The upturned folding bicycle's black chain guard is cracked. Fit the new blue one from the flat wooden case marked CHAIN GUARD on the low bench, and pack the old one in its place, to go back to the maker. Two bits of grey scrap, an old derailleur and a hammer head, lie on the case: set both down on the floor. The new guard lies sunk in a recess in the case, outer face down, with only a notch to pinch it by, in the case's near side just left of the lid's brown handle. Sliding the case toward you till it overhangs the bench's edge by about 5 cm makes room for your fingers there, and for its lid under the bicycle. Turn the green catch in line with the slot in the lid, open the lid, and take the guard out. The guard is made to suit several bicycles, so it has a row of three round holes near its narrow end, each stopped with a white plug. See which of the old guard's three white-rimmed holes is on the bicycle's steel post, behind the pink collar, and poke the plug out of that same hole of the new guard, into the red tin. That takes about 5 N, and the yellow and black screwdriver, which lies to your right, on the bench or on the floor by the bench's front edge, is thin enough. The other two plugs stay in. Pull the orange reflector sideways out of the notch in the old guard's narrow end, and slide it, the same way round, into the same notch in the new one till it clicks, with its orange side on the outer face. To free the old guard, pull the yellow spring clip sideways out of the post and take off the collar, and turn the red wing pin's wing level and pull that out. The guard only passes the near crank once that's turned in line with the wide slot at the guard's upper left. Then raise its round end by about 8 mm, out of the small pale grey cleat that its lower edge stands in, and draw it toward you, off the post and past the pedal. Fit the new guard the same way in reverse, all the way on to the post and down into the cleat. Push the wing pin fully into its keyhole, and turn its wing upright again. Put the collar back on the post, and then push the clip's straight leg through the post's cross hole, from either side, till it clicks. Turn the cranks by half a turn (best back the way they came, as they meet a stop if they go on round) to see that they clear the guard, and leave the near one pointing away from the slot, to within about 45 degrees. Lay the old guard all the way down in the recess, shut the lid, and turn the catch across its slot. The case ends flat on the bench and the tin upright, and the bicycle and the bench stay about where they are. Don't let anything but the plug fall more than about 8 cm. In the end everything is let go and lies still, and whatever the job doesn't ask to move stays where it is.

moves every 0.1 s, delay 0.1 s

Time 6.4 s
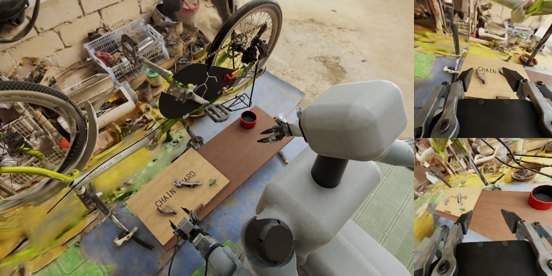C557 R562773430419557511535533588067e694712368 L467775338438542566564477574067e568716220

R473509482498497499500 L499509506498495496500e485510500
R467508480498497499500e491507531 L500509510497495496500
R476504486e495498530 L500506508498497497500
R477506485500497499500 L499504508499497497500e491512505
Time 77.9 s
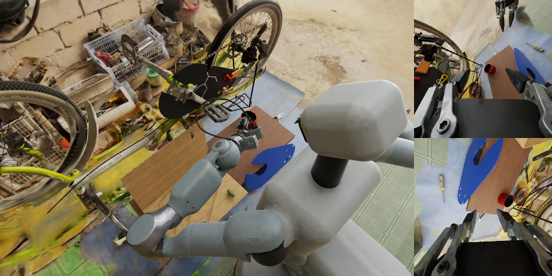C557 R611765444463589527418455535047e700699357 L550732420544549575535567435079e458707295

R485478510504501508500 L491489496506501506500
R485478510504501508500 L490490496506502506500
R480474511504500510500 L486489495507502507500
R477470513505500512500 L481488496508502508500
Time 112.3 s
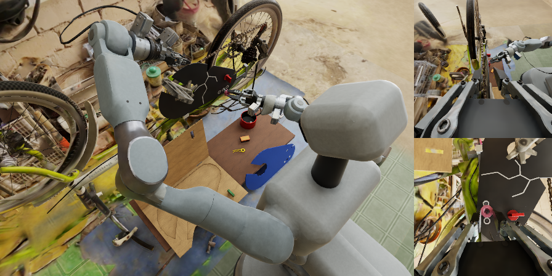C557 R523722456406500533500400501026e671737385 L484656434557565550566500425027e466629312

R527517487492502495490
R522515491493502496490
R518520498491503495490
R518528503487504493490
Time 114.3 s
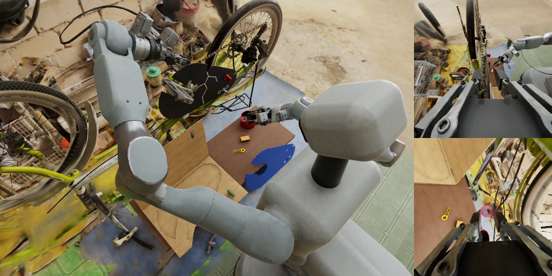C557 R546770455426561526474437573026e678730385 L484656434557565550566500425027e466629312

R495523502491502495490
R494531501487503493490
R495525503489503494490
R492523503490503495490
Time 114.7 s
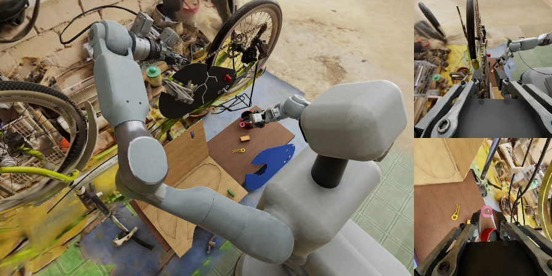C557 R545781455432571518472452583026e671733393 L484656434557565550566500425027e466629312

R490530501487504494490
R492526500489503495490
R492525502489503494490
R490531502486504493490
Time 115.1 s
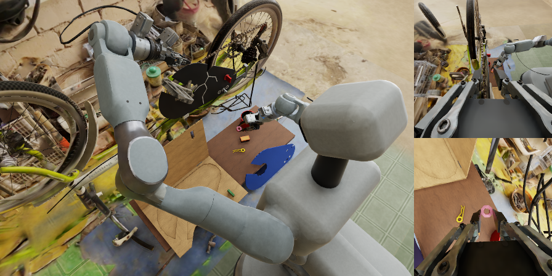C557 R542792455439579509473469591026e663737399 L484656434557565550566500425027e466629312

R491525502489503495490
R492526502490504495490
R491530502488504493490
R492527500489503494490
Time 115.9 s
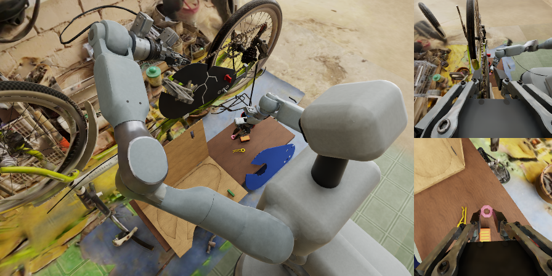C557 R536812455450586491477496597026e645743406 L484656434557565550566500425027e466629312

R500511503
R500510502499501499490
R499508500
R499507500
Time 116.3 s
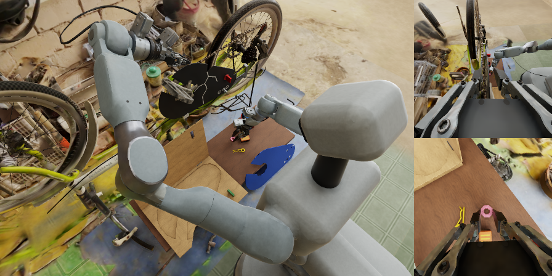C557 R536816455451586490478499598026e643744405 L484656434557565550566500425027e466629312

R500507500
R500507501499500499490
R500506501
R500504501e495504496
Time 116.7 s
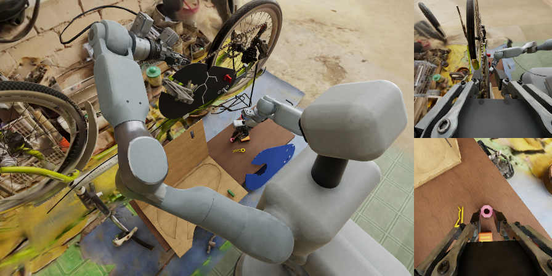C557 R536819455451587489478500598027e641745405 L484656434557565550566500425027e466629312

R500502500e496504495
hold
hold
hold
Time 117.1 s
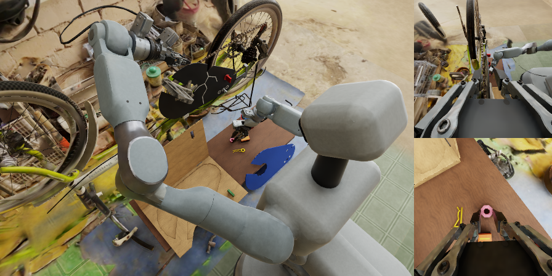C557 R535819455451587489478500598027e640746405 L484656434557565550566500425027e466629312

hold
R501501500500500500516
R501500500500500500516
R500500500500500500514
R500500500500500500505
hold
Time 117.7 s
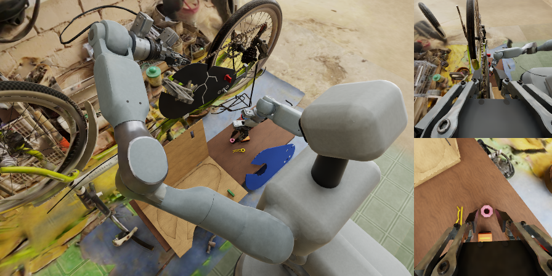C557 R535819455451587489478500598041e640745404 L484656434557565550566500425027e466629312

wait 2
R504477501500501502500
R508455501501502504500
R510448504503505510500
R509454500504508515500
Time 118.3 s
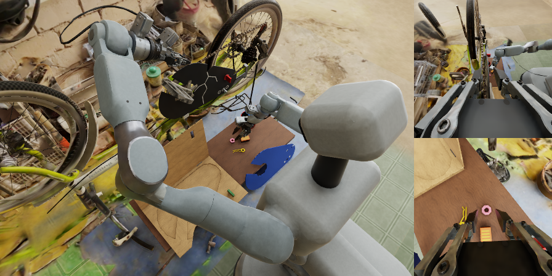C557 R537808456447584491481499598041e645744403 L484656434557565550566500425027e466629312

R512462498504509517500
R512462498503508517500
R513463499503509516500
R512463500504509516500
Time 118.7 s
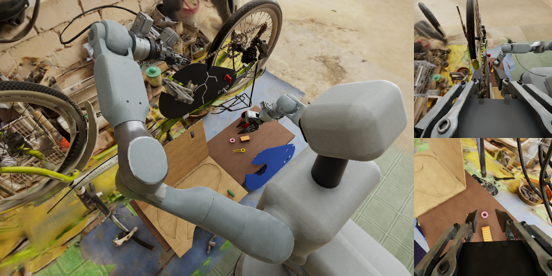C557 R541792455428570502494491599041e656746388 L484656434557565550566500425027e466629312

R511463499504509517487
R511463500504509517487
R510463500504509516490
R508463500504510516500
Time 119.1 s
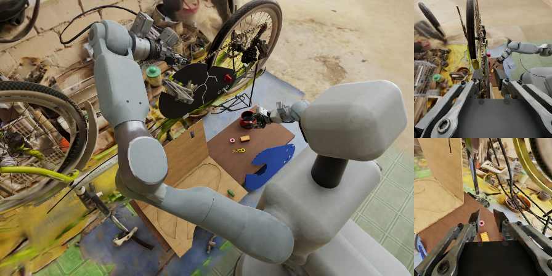C557 R545777455415550515509486599030e659749370 L484656434557565550566500425027e466629312

R505462500504510517500
R503463499504509516500
R500463500505509516500
R498462500505510516500
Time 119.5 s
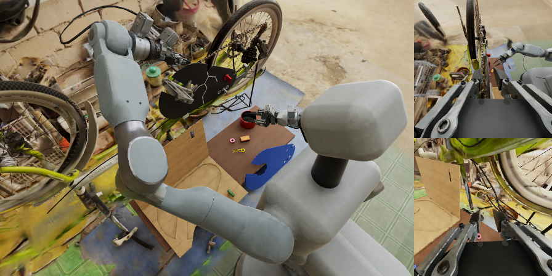C557 R546762455408528529525484595029e656750354 L484656434557565550566500425027e466629312

R496463499504510516500e501495476
R494462499505509516500e507493482
R490466496506508514500
R488465497505509515500
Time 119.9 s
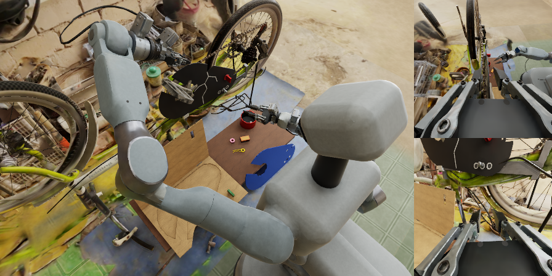C557 R544746456410504543542484589029e654750344 L484656434557565550566500425027e466629312

R485462497505510516500e492500488
R483461498506510516500e497500496
R480464494506508515500
R480464496506509515500
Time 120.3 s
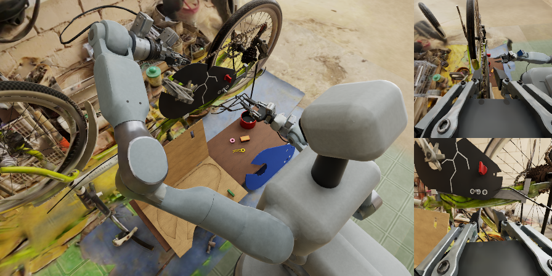C557 R539731456419481555558488581029e649751338 L484656434557565550566500425027e466629312

R481462498506509516500e478508501
R481462499506509516500e483508509
R479464497506509515500
R480463497505509515500
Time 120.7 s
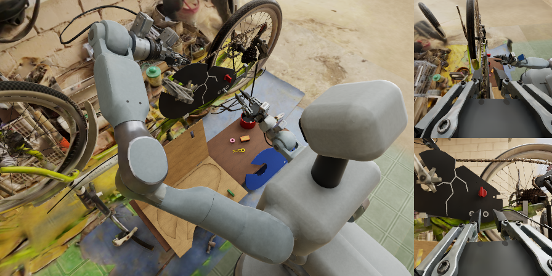C557 R533716456434459563571494570029e639754338 L484656434557565550566500425027e466629312

R487479498503505509500e490506514
R493493498501500503500e501503511
R498501499
hold
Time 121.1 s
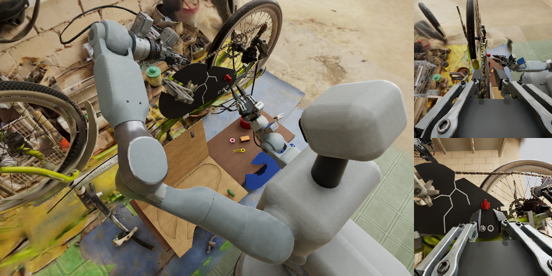C557 R529709455443450565576500566029e634756341 L484656434557565550566500425027e466629312

hold
hold
R493493508 L502507502
R488489513 L504513504
R490489511e504505530 L504512502
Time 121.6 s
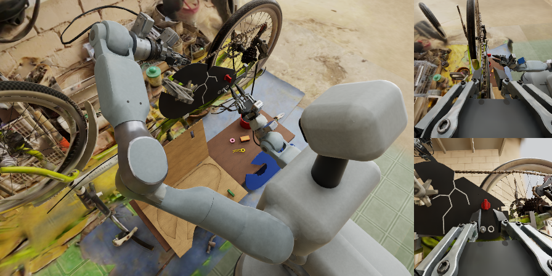C557 R527708457443451566575500566029e633757343 L484658435557565550566500425027e466629312

R492492509e512503534 L504510502
R490494508 L503509503
R491493507 L504510502e501497499
R494495506e509500527 L503507501e502495499
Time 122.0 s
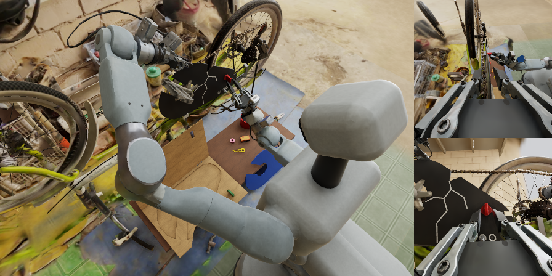C557 R524704461443450565575500566029e634758353 L486662436558565550566500425027e465630312

R497497503e517498530 L501507501
R497500499 L502506501
R498501499 L502506501
Re513496521 L502507501
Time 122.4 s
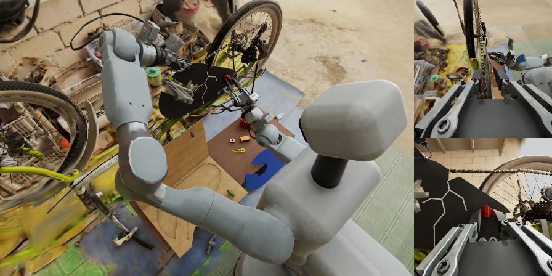C557 R523703462443450565575500566029e638758361 L487664436557565550566500425027e466629312

Re516495526 L501507502
R497499498 L501507501
R499500500500501501471 L501504501500500499474e502497499
R501500501500501501471e506498511 L500502500500500499474e502496499
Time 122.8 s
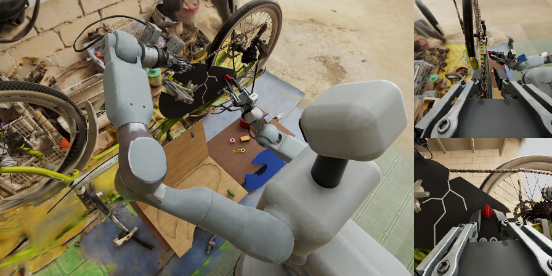C557 R522703462443450565575500566023e641757366 L488666437558565550566500425022e465630312

R501501501500501500482e508497513 L498501500500499501484
R500500500500500499494 L497500501
R500500500500500500494 L498500501
R500501500500500500494 L498500501
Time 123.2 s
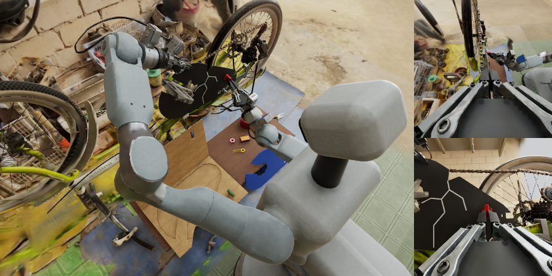C557 R523703462443450565576500565007e642756367 L488667437558564550566499425003e466629312

L498500501
L498500501
L498500501
L498500501
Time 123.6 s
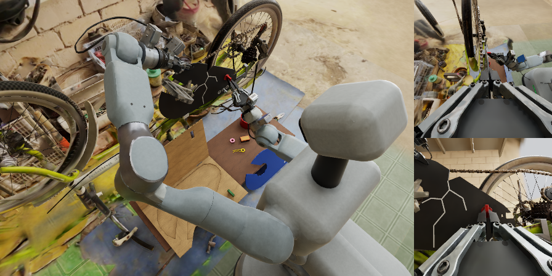C557 R523703462443450565576500565007e643756369 L488667437558564550566499425003e466629312

L498500500
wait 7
R500500500505500494494
R500500500511500488494
R500500500513500485494
R500500500513500485494
R500500500513500485494
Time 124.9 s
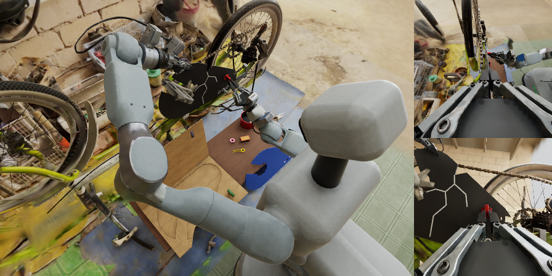C557 R522703462435451558574478564007e649753374 L488667437558564550566500425003e466629312

R500500500513500485494
R501500500513500485494
R501500500513500484494
R500500500513500485494
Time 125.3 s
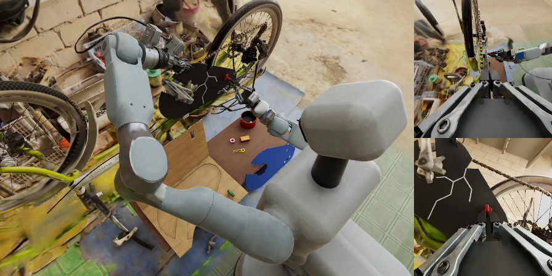C557 R522703462425456549566452557007e657748381 L488667437558564550566500425003e466629312

R500500500513500485494
R500500500513500485494
R500500500513500485494
R500500500513500485494
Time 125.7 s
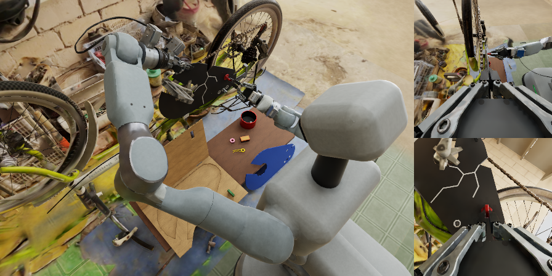C557 R522704462416464542553429546007e665741388 L488667437558564550566500425003e466629312

R500500500513500484494
R500500500513500484494e513482513
R501500500513500485494e512483512
R501500500513501485494
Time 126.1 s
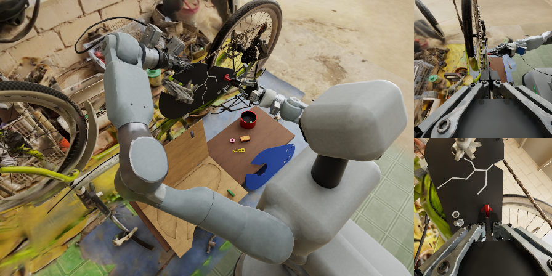C557 R522704462410476536536412531007e671733395 L488667437558564550566500425003e466629312

R500501500513501485494
R500500500513500485494
R500500500513500485494
R500500500513500485494
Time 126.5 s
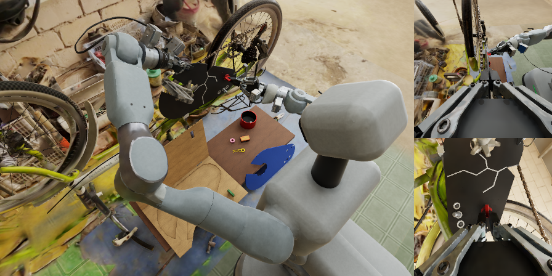C557 R522704462406489533516402513007e676724401 L488667437558564550566500425003e466629312

R500500500513500485494
R505500495507500491494
R509500490502500497494
R511500487
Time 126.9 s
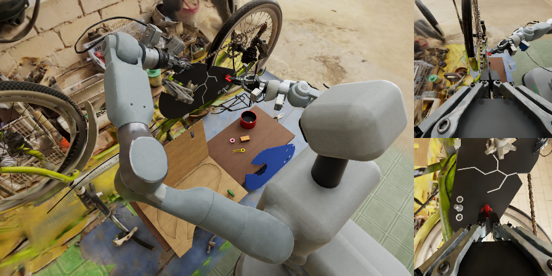C557 R523704461405500532500400500007e679715405 L488667437558564550566500425003e466629312

R512500487
R522501489
R531502490500498500494
R527502495
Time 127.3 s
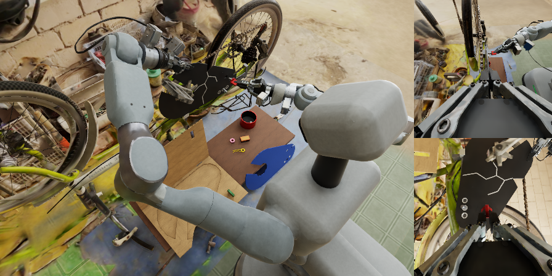C557 R530705456405500531500400500007e685713398 L488667437558564550566500425003e466629312

R524504509500497500494
R525506518501494500494
R528510528500496500494
R519507521
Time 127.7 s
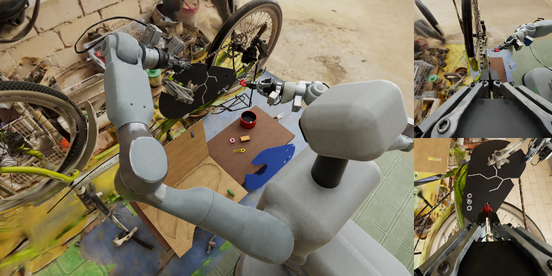C557 R540707458403500524500400500007e689711391 L488667437558564550566500425003e466629312

R515505516500498500494
R514503512501496500494
R514504515
R511503512500498500494
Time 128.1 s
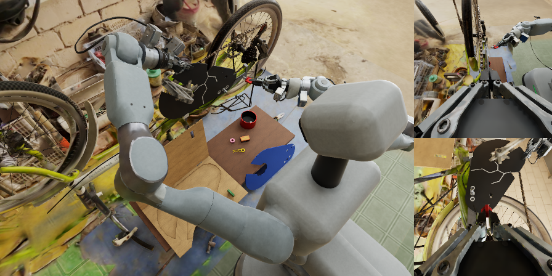C557 R546710464402500520500400500007e690710392 L488667437558564550566500425003e466629312

R508502508e503487507
R507501508e504485507
R506502505500499499494
R505502504
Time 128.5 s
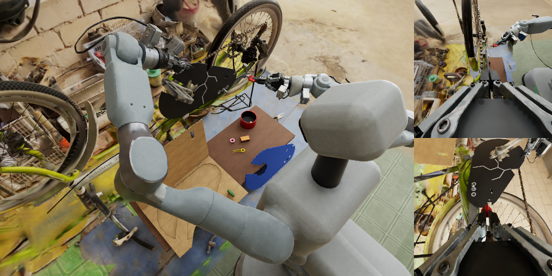C557 R549711468402500518500400501007e691706394 L488667437558564550566500425003e466629312

R505500505501499500494
R505500504e502489506
R504500504501499500494e503485507
R502501502
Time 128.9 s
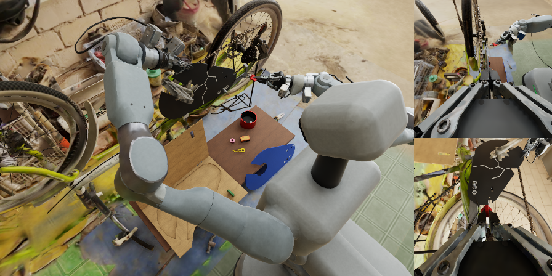C557 R551711469401500517500400500007e691704395 L488667437558564550566500425003e466629312

hold
hold
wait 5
L501498502499500501498
L503496504498500502498
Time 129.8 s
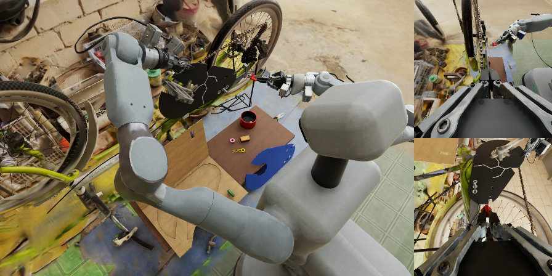C557 R552712470401501516499400500007e691702396 L488667437558565550566499425003e466629312

L504495505498500502498
L505494506499500502498
L507495501
L510496496
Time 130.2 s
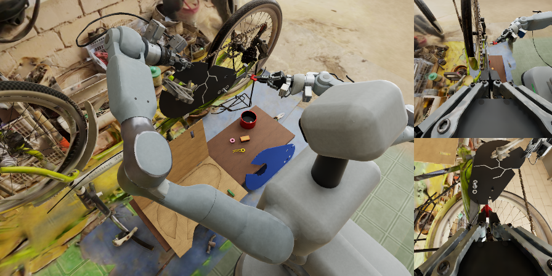C557 R552712470401501516499400500007e691702396 L489666438556568548566499425003e468627314

L512497492e503491490
L514497489e503491489
L516498486
L519499483
